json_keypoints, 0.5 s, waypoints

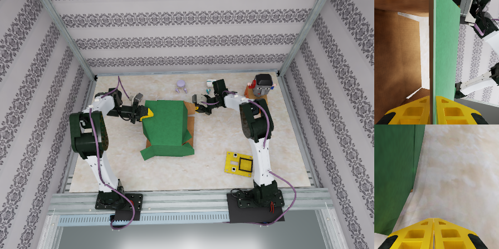R 467 -37 39, 10 83 -54, 98 2 22, 0. L 361 174 150, 4 -94 -34, -2 -34 94, 2. Camera -151 2 956, 49 0 -87, -2 -100 -1
{"right": {"points": [454.8, -136.4, 103.9, 457.6, -36.7, 36.5, 477.1, -36.3, 40.8]}, "left": {"points": [356.0, 286.8, 190.3, 360.3, 170.2, 160.4, 360.9, 177.8, 139.2]}}

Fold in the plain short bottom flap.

{"right": {"points": [392.0, -112.0, 126.4, 397.1, -10.0, 62.7, 416.3, -9.5, 68.2]}, "left": {"points": [356.2, 286.8, 190.5, 360.6, 170.6, 159.2, 361.1, 177.4, 140.4]}}
